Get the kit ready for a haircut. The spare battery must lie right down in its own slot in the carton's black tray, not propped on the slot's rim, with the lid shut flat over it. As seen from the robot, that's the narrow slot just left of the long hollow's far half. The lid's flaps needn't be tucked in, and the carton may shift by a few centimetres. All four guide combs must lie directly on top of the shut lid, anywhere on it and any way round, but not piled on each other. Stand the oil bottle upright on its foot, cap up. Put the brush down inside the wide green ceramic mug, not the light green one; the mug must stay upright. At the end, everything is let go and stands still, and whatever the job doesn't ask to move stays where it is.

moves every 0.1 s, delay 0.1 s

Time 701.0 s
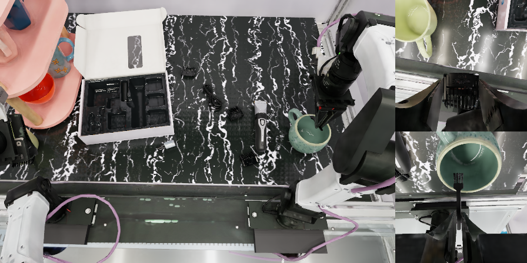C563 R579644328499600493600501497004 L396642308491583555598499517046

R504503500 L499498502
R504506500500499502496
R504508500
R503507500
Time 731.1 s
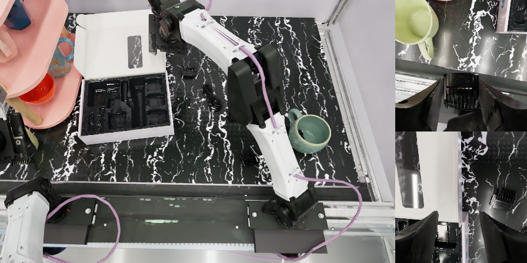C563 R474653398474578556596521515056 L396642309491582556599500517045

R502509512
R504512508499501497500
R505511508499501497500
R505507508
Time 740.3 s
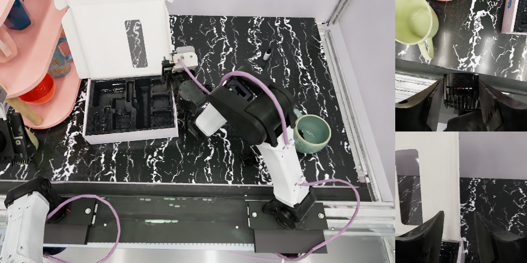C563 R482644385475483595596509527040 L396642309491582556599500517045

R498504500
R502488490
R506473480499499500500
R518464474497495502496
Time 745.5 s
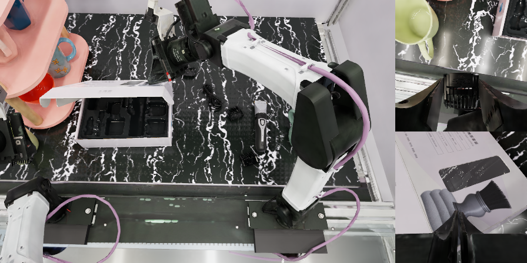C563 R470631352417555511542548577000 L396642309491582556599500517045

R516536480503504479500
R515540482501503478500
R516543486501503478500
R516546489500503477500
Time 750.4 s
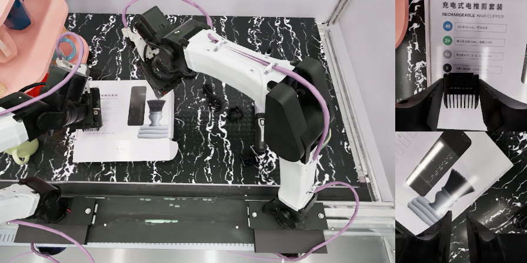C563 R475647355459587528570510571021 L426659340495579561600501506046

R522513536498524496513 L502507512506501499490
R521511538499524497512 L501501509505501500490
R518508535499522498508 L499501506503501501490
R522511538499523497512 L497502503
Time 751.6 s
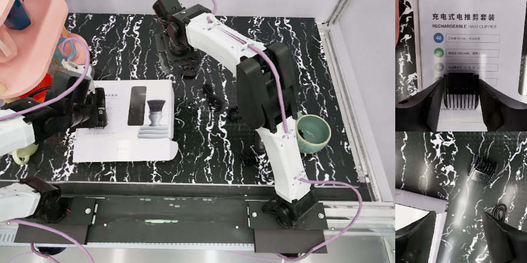C563 R486658387483588545596504527067 L428662343498576565600499504046

R528519523497523495509 L497502501
R528522517496522495508 L498501501
R525520514496520495506 L498501501
R523521510496518495500 L498501501
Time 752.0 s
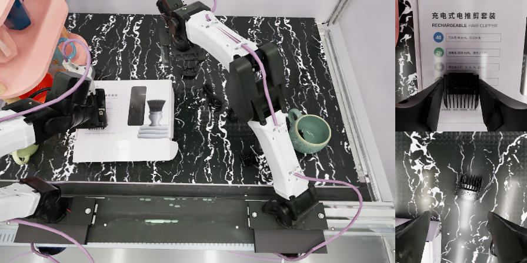C563 R489663396492588547599503512079 L428662343498576565600499503046

R522520505497515496500 L498501501
R521518501497513496500 L498501501
R519515500497512496500 L497501501
R518516501497511497500 L498501501
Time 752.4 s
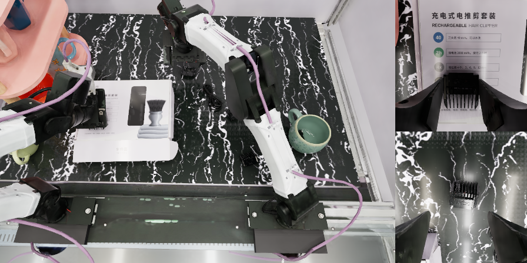C563 R491667398497588547600501503079 L428662343498576565600500503046

R515513501498508497500 L498501500
R512509502499506498500 L497501500
R509503503500505499500 L497501500
R508502503500505499500 L497501500
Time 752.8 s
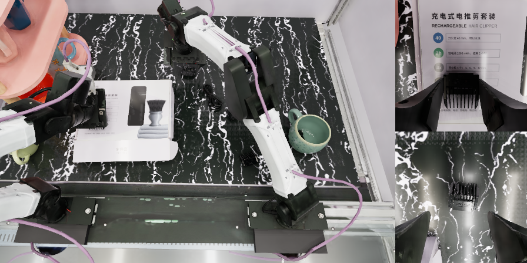C563 R491669398499588547600501501079 L428662343498576565600500503046

R510503501499505499500 L497500500
R511503501499505499500 L498500500
R512503501499505499500 L498500500
R512504500498505498500 L498500500
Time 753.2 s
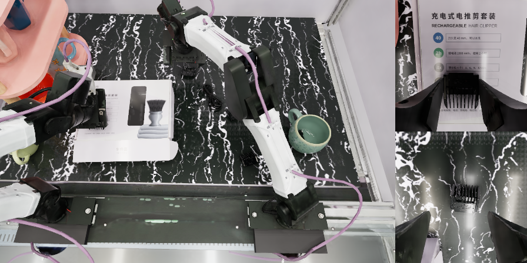C563 R490669399498588548600502501079 L428662343498576565600500503046

R512504499498505498500 L498500500
R512504498498505498500 L498500500
R512504498498505498500 L498500500
R513504498498505498500 L498500500
R513504499498505498500 L498500500
R513504498497505498500 L498500500
R513504498497505498500
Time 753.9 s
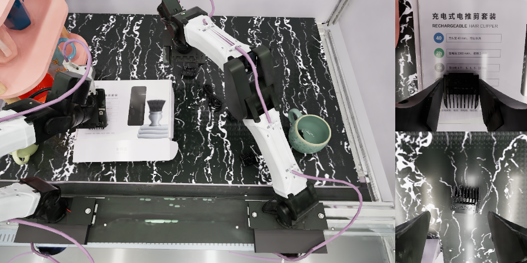C563 R490669400498587549600502501079 L428662343498576565600500503046

R513504498497505498500
R513504498497505498500
R512504498497505498500
R512503498497505498500
R512504498498505498500
R511503498498505498500
R511503498498505498500
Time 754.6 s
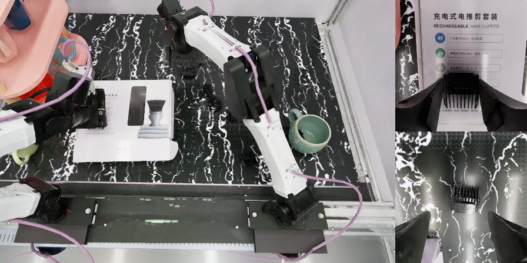C563 R490669399498587548600502501079 L427662343497576565600500504046

R511503498498505498500
R514507502498508498500 L500500500500500500520
R517511506498511498500 L500500500500500500520
R518517506498514497500 L501485499502499499519
R519521504497515496500 L502470499503499498500
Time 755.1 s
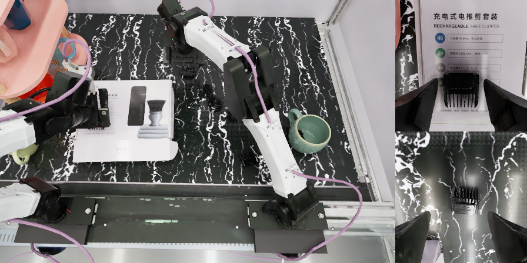C563 R491670400499587549600502498079 L427662343497576565600500504063

R519521500496514495500 L502460499505499497500
R516518498496511496500 L504448500504499497500
R515515498497508497500 L503445498503499497500
R514513498498507497500 L502449494
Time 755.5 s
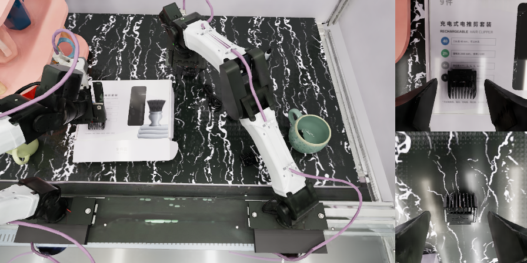C563 R492676401504589546600500491079 L427652343498573569600499505064

R513513498498506497500 L499451490496500500500
R513515498498506497500 L497453488492501501500
R513514498498505497500 L497462488492501502500
R513516498498505497500 L492470480492502501500
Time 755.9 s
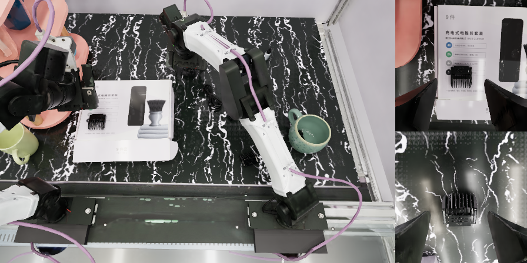C563 R493677400505589546599500489079 L427636343498572569600498505064

R513518498498505497500 L485478469492503501500
R513516499499505497500 L485481470493503500500
R512515499499505497500 L483485466495504499500
R512515499499505497500 L482495464495505499500
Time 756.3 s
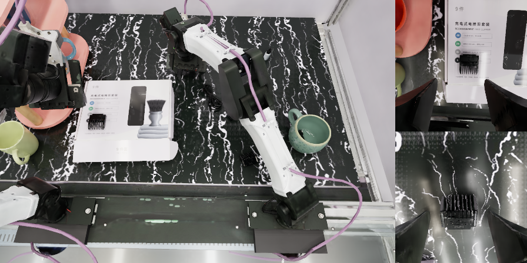C563 R493679401505588546599500489079 L422629337497576565600500506064

R513517497498505497500 L479505458493505500500
R514517496497505497500 L485509466493505500500
R514517495496504497500 L486512465492506500500
R514517494496504497500 L484512464492506500500
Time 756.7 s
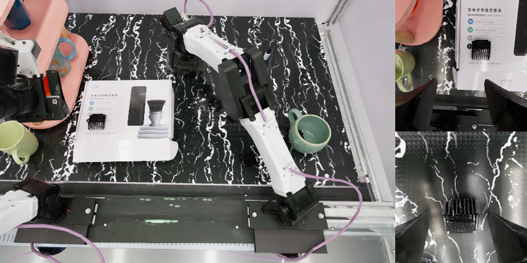C563 R492679402505588548599501489079 L415628328497576565600499505064

R514517493495504497500 L480513460491506499500
R514517493495504497500 L487511467492506499500
R514517493495504497460 L490513467493508499500
R514517493495504497460 L491518467493510498500
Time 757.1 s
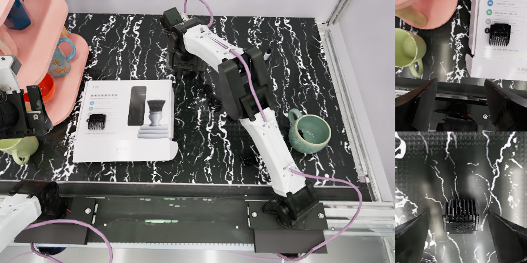C563 R492679402505587548599501488073 L406630319494578563600501509064

R514517492495504497460 L493520471493509498500
R513502493496503497460 L496519476494509498500
R512487494497503498460 L506516485496513497500
R511473496498502499460 L508518490497513496500
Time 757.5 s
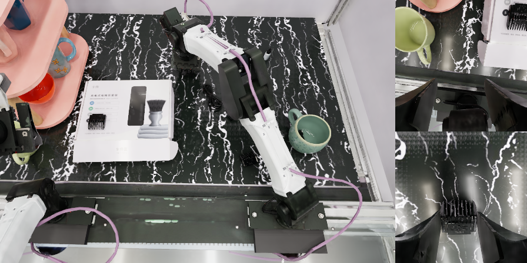C563 R493679402505587549599501488046 L401636311493581559600503509064

R509459493496500499490 L507513493498509496500
R506446492496498499490 L509506496499508496500
R501442487497496500490 L511501499500508497500
R499454478496495498490 L511500500500507496500
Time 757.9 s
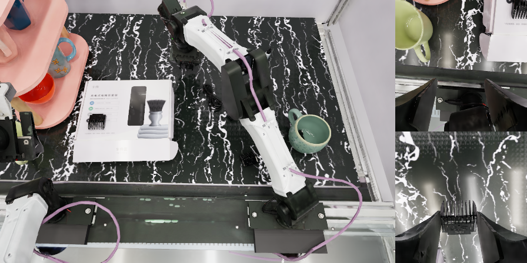C563 R492667403503586551599503489046 L400639309495582557600503506064

R499469468493495496490 L510500500500505496500
R499474470494496497490 L510500500500505496500
R489472467496496498490 L510500500500504496500
R484476460497496498490 L510500500500504496500
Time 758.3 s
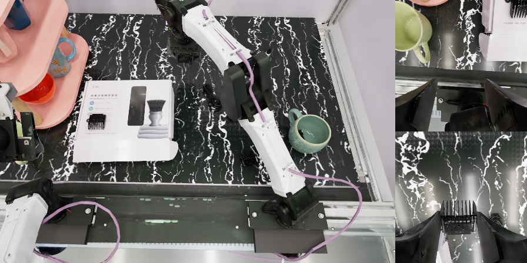C563 R490660398503588548600500493046 L400639309495582557600503504064

R485476460497497498490 L510500499500504496500
R482472458499497499490 L509500499500504496500
R480467462501498501490 L509500499500504496500
R482471462501499501490 L509500499500504496500
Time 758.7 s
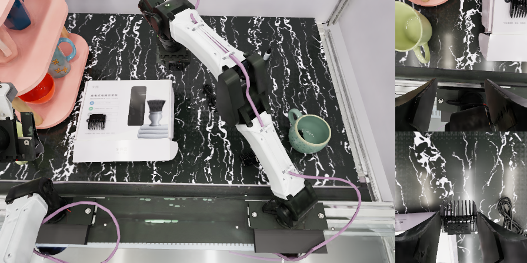C563 R483658389501589545600498500046 L400639309496582557600503504064

R481471462502499501490 L510500500500504496500
R480472461502499500490 L510500500500504496500
R480471462502500500490 L508500499500503496500
R480477462502499500490 L508500499500503496500
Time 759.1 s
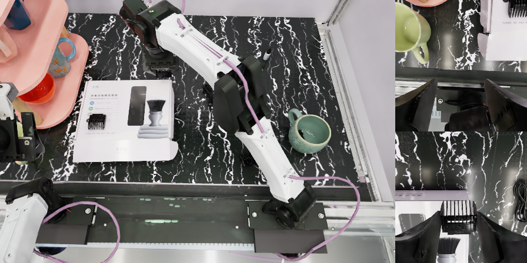C563 R474654378497589546600500506046 L400639309497582557600502503064

R482483461502499500490 L507500499500503497500
R492483473 L507500499500503497500
R497493481502501500490 L506500500500502497500
R499500491503502501490 L506500500500502497500
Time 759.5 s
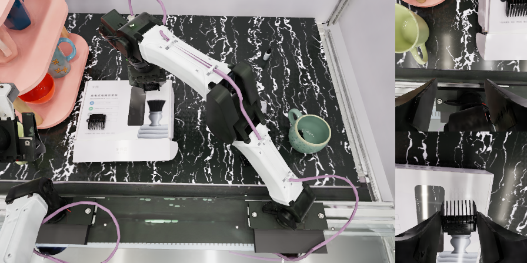C563 R466654367496590544599498512046 L401639309498582557600502502064

R501506495503502501490 L506500500500502497500
R502507496503501501490 L506500499499502497500
R500501499504501503490 L506500500499502497500
R499495501505501504490 L506500500500502498500
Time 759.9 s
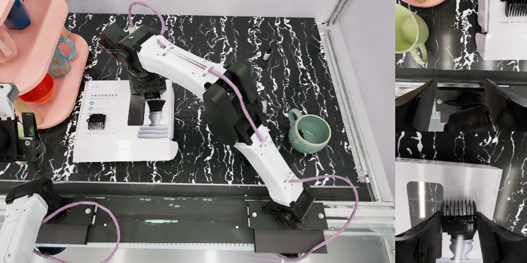C563 R466661364498590543599496513046 L401639309498582557600501501064

R499490502505501504490 L505500500500502498500
R500492501504501503490 L505500500
R501494500503501502490 L505500500
R501496500 L505500500
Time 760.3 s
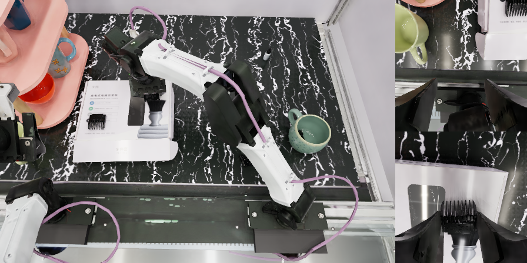C563 R465663365495589545599499513046 L401639309498582557600501501064

R499498500 L505500500
R500499500 L505500500
L505500500
R502499498 L505500500
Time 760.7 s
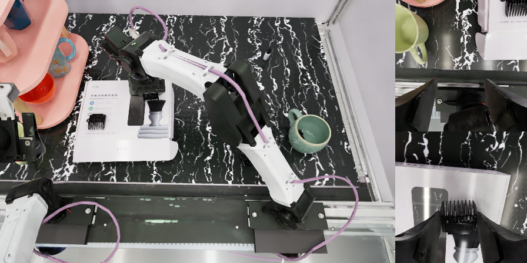C563 R464663366493588546599501513046 L401639309498582557600501501064

R502500497 L504500499
R503500497 L503500499
R503500497 L503500499
R503500497 L502500500
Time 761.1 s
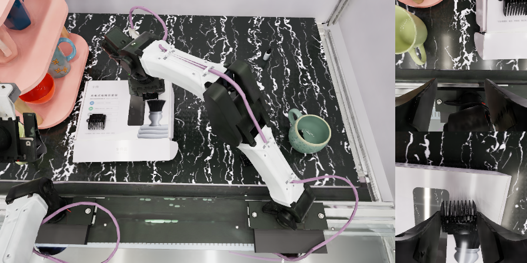C563 R464663366493588547599501513046 L402639309499582557600501500064

R503500497 L502500500
R503500497 L502500500
R503500497 L502500500
R504500497 L502500500
R503500497 L502500500
R504500497 L502500500
R504500497
R504500498
R504500498
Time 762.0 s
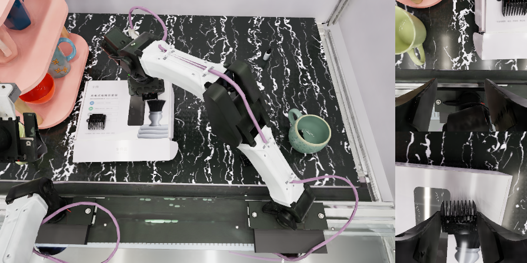C563 R464663366493588547599501514046 L402639309500582557600500500064

R504500498500500498520
R504500498500500498520
R504500498500500498519
R504500498
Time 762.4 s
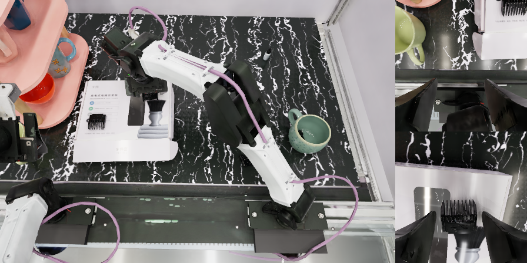C563 R464663366493588547599501514063 L402639309500582557600500500064

R504500498
R504500498
R504500498
R504489498
R503478498
R506464499498500497500
R507453500497500497500
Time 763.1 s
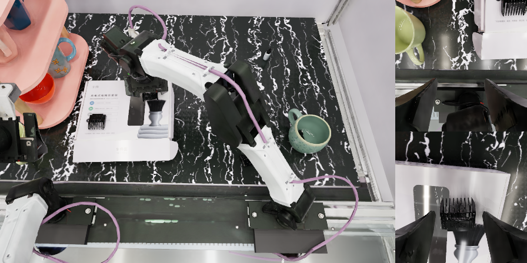C563 R464660366493588546599501514064 L402640309500582557600500500064

R523458495494498496500
R543471488490497493500
R558494484486495491500
R562497487487494494500
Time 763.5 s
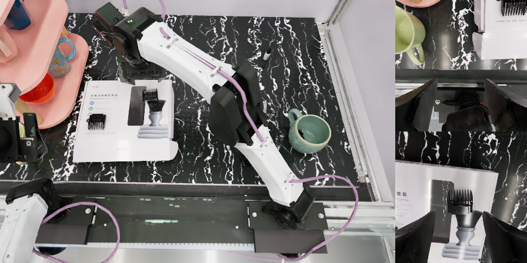C563 R466648366492589545599500516064 L402640309500582557600500500064

R552493492491494499500
R544492494493493502500
R536495496494492504500
R538502495493491503500
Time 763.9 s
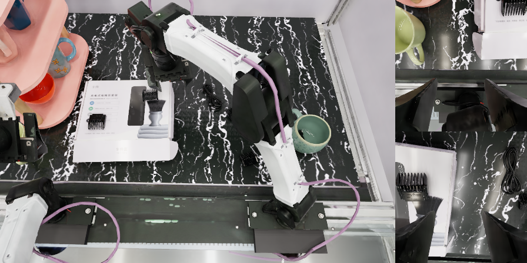C563 R484650362498594534598495519064 L402640309500582557600500500064

R539505494493491502500
R542504496493492502500
R541503496494492503500
R541502495494491503500
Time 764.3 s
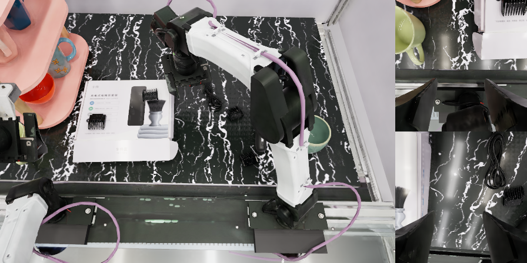C563 R497654360498597525596495526064 L402640309500582557600500500064

R542503495493491503500
R541504495493491503500
R542506495493491502500
R542507493493491502500
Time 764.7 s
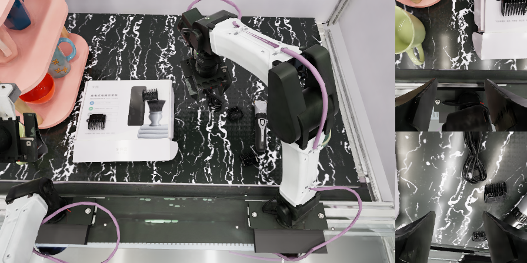C563 R512659358497599517595497533064 L402640309500582557600500500064

R541507492493491502500
R527501494495493503500
R522504495496493503500
R517506496496494503500
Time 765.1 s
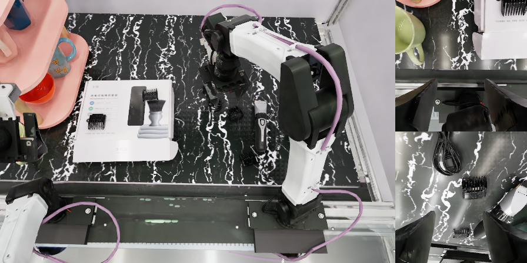C563 R524662358498599511593497537064 L402640309500582557600500500064

R518509493495494502500
R517508494496495502500
R515506496497497502500
R510507496497497503500
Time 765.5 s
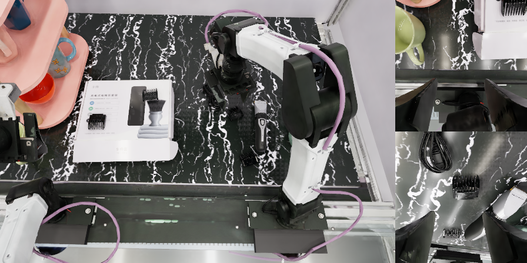C563 R528665357499600508591498542064 L402640309500582557600500500064

R506506497497498503500
R505506497497499503500
R504508496497499503500
R505510495496499502500
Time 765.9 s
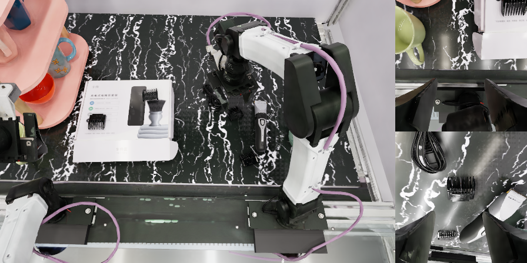C563 R530667357499600508590498544065 L402640309500582557600500500064

R505512495496499502500
R504510495496500502500
R504509495496500502500
R503507494496501502500
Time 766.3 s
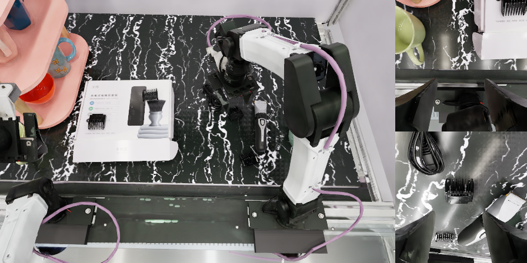C563 R530668357498600508589498546065 L402640309500582557600500500064

R503506494496501502500
R503506494495501502500
R503506494495501502500
R503506494495501502500
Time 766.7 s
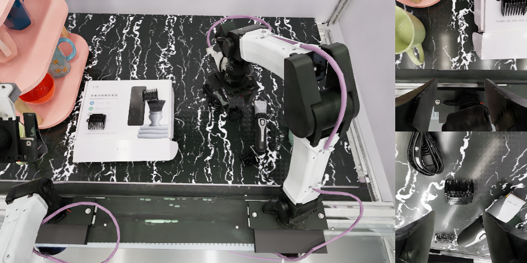C563 R530668357498600508589498546065 L402640309500582557600500500064

R503506494495501502500
R502506494495501502500
R502506494495501502500
R502506494495501502500
R502505494495501502500
R502505494495501502500
R502505494496501502500
R502503494496501502500
R502503494497500501500
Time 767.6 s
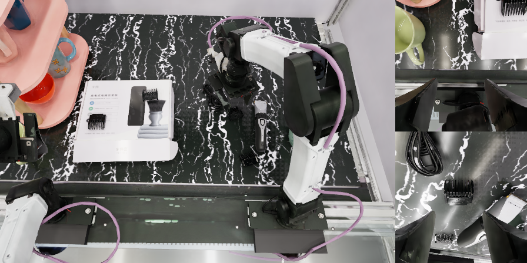C563 R531669357498600507589499545065 L402640309500582557600500500064

R502503494497500501500
R502503494497500501500
R502503495497501501500
R502503495497501501500
R502503495497501501500
R502502495497501501500
R502502495497501501500
R502502495497501501500
R501503495497500501500
R501503495497500501500
R501502495
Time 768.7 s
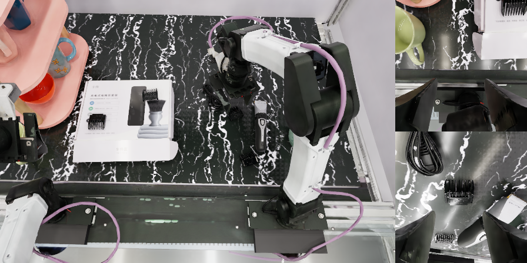C563 R531669357497600507589500545065 L402640309500582557600500500064

R502502495
R502502495
R501511496497503500500
R499519496496505500500
R499527497495506501500
R498530498496507501500
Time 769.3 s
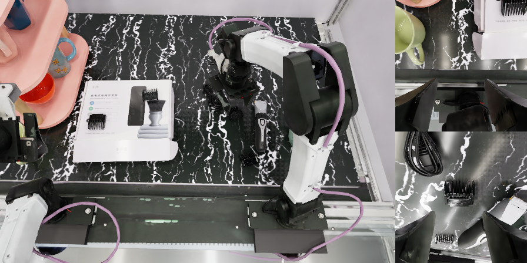C563 R531672356497600505589501545065 L402640309500582557600500500064

R498524500497506502500
R498516501499505502500
R497511502500504502500
R498509501501504501500
